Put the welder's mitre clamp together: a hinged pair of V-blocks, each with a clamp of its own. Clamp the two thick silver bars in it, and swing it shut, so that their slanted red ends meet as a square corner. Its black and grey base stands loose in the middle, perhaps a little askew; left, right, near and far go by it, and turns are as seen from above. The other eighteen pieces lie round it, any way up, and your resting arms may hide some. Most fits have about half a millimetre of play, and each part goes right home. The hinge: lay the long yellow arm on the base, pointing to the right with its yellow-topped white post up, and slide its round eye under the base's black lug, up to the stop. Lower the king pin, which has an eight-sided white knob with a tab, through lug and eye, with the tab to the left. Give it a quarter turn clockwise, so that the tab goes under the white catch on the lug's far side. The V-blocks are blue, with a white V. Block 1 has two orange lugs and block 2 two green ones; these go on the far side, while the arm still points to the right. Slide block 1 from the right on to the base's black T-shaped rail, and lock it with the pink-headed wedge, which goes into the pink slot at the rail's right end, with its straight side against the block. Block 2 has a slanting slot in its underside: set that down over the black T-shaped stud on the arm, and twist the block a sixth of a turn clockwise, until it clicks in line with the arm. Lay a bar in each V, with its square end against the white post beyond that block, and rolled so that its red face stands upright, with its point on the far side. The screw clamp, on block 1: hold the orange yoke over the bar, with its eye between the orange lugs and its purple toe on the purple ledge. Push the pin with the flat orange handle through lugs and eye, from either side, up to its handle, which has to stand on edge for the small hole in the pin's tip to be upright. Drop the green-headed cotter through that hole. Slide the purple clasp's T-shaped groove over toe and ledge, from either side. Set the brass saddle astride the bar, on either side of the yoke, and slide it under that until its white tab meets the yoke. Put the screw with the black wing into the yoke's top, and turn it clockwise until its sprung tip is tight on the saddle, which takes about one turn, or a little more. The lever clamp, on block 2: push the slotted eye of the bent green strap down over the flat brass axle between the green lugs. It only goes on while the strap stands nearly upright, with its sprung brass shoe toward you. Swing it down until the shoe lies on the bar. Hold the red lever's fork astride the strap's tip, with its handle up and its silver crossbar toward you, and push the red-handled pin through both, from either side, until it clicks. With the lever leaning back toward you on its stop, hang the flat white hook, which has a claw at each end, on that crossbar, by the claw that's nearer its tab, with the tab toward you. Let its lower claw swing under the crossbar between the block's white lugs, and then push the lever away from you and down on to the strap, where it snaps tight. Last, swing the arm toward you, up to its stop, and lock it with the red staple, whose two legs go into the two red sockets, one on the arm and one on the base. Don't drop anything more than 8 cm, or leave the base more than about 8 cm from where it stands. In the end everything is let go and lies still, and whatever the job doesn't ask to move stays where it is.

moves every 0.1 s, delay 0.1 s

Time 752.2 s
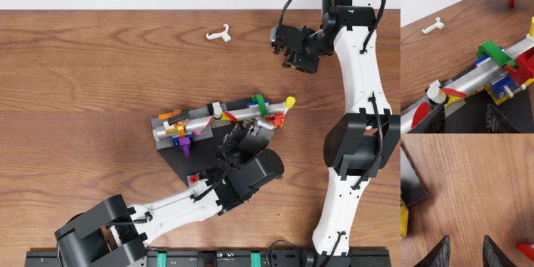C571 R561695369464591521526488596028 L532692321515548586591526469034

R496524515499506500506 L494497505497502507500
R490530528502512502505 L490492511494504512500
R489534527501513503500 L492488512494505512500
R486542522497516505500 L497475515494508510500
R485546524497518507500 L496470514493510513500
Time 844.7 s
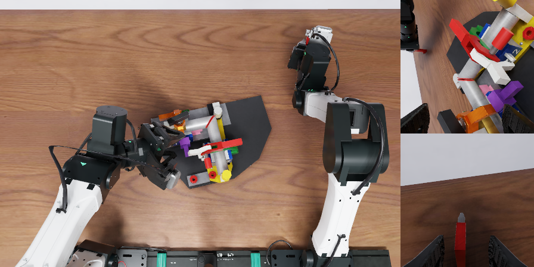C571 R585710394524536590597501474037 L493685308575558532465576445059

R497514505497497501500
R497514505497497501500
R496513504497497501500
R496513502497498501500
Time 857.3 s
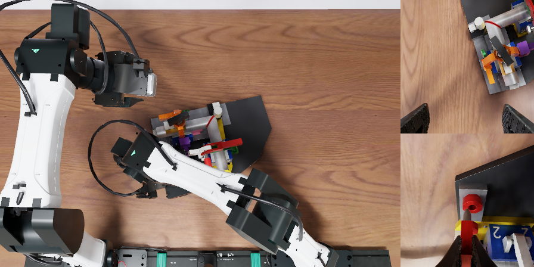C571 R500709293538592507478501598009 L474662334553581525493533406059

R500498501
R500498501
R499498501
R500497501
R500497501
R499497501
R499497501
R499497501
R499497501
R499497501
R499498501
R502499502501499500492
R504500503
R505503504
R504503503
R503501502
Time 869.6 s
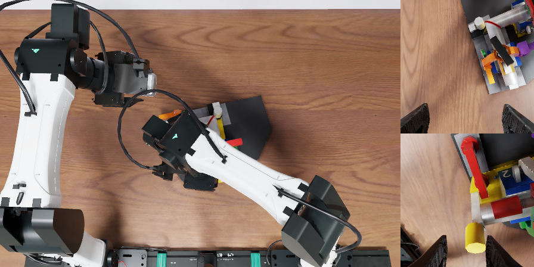C571 R515694294523597497521498598032 L474662334553581525493533406059

R523486518503517505500
R522488522504517505500
R523489523505516505500
R520488527506518506500
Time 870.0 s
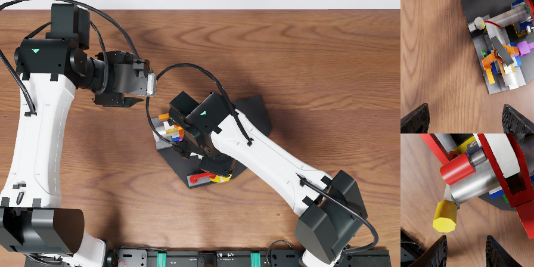C571 R523693302521598495539496592032 L474662334553581525493533406059

R517486531507520506500
R510487523506516505500
R498484526508517507500
R490484529509518509500
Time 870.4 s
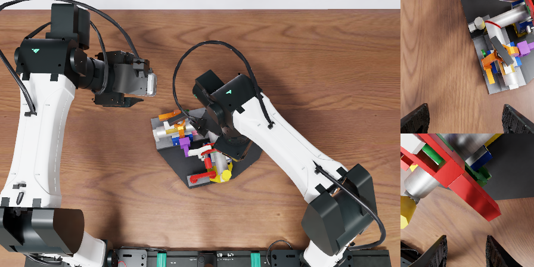C571 R529692309518598496554494584032 L474662334553581525493533406059

R483484532509522510500
R481488529507525510500
R481492525505526508500
R483494524504527507500
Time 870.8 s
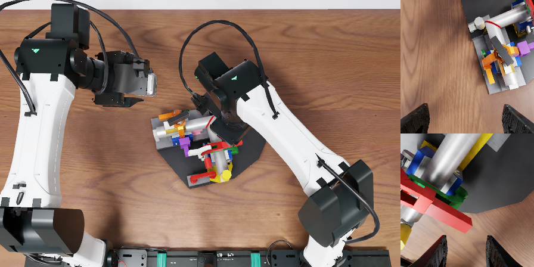C571 R525689318510599502571491570032 L474662334553581525493533406059

R491500523504529506500
R497506522503529506500
R497508520503529507500
R495510517502528508500
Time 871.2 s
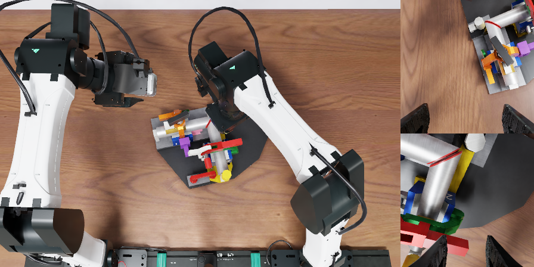C571 R524691325506600505587492548032 L474662334553581525493533406059

R492511511502524508500
R492513506500520508500
R494513500498516506500
R496511499498511504500
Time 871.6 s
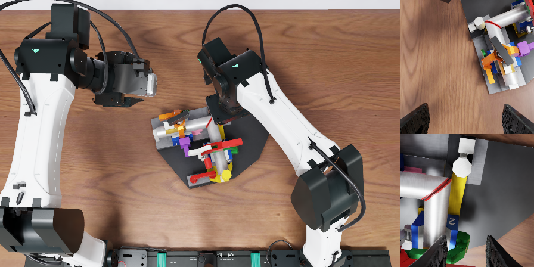C571 R522695329500600508595497530032 L474662334553581525493533406059

R497510498498508503500
R498510498498505502500
R498510498498504502500
R498510499499503502500
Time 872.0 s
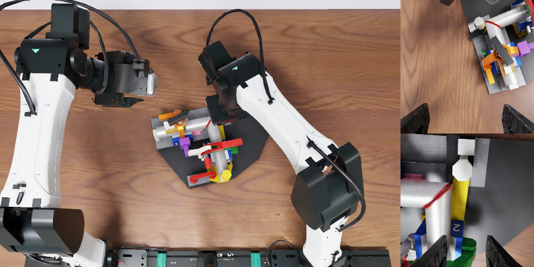C571 R521698329499600508597499525032 L474662334553581525493533406059

R499508498498503501500
R500505497498502501500
R499502498
R499502498
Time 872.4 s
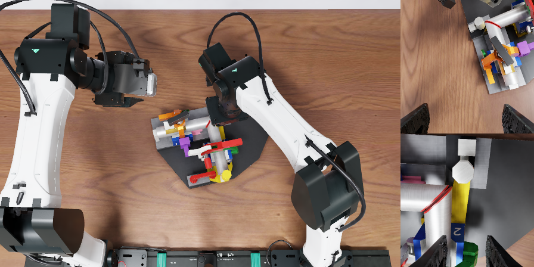C571 R521699329498600507597500525032 L474662334553581525493533406059

R499501499
R499501499
R499501499
R499501499
R499501499
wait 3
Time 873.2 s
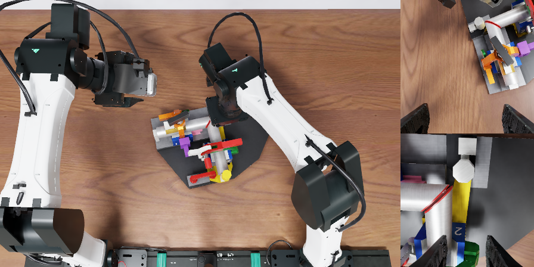C571 R521699329497600507597501524032 L474662334553581525493533406059

R500505499500501500481
R501509499500501500481
R503512499499501499483
R503512499499501499492
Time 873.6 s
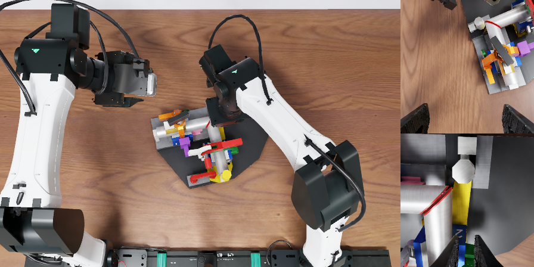C571 R521702328498600506597501522008 L474662334553581525493533406059

R501513500
R501514499
R500515499
R500514499
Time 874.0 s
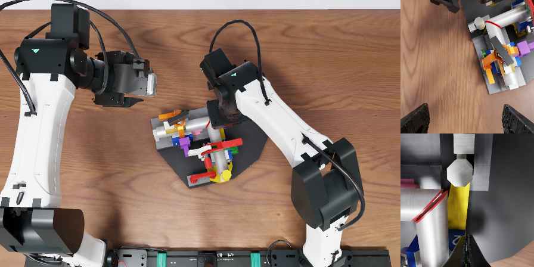C571 R521705329498600506598501522003 L474662334553581525493533406059

R500510499
R500509498
R499509499
R499509499
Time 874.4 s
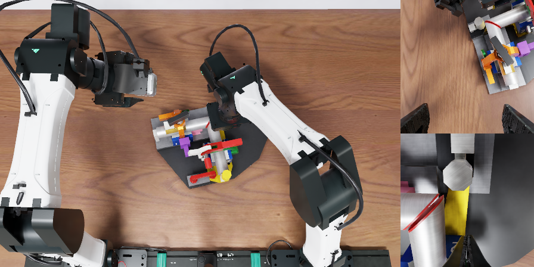C571 R521708329498600506598501521003 L474662334553581525493533406059

R498510498
R497510498
R496509498
R497506498
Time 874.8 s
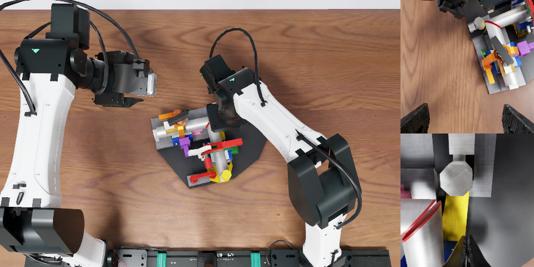C571 R521711329498600506598501521003 L474662334553581525493533406059

R497504498
R498502498
R498502498
R498502498
R498502498
R498502498
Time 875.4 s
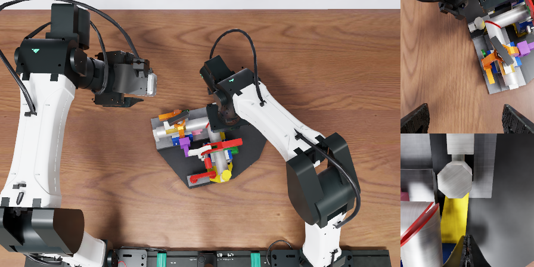C571 R521712329498600506598501520003 L474662334553581525493533406059

R498501499
R498500499
R498500499
R498500499
R498500499
R498500499
R498500499
R498500499
R498500499
R498500499
hold
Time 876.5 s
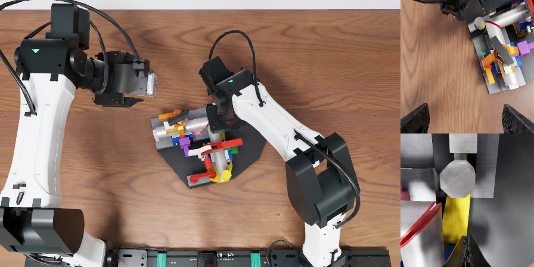C571 R521712328498600506598501521003 L474662334553581525493533406059

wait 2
R498500500
R497500499
R496500499
R496500500
R496500500
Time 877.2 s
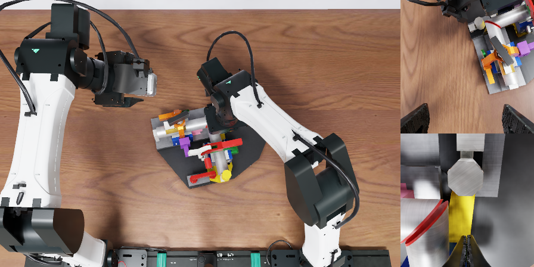C571 R520712328498600505598501522003 L474662334553581525493533406059

R496500501
R496499501
R495499502
R495498502
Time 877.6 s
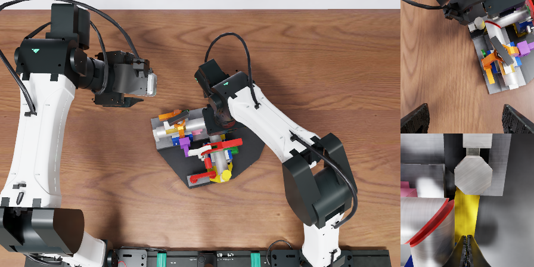C571 R519713327498600505598501522003 L474662334553581525493533406059

R495497503
R495496503
R494496503
R494496503
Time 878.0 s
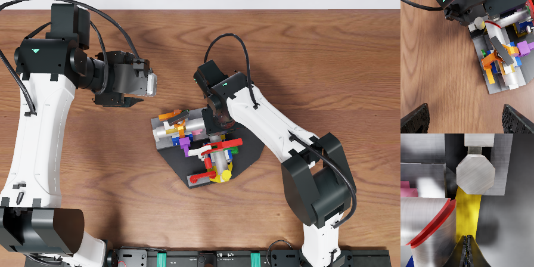C571 R519713327499600505598500521003 L474662334553581525493533406059

R494496503
R494496503
R494496503
R495496503
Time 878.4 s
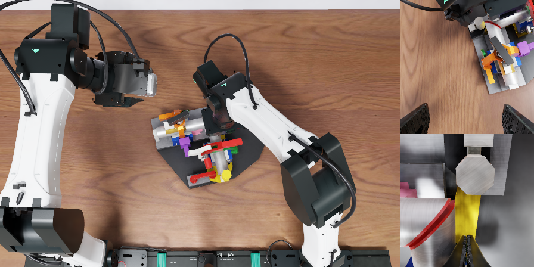C571 R519713327499600505598499521003 L474662334553581525493533406059

R495496503
R496496503
R496496503
R496496503
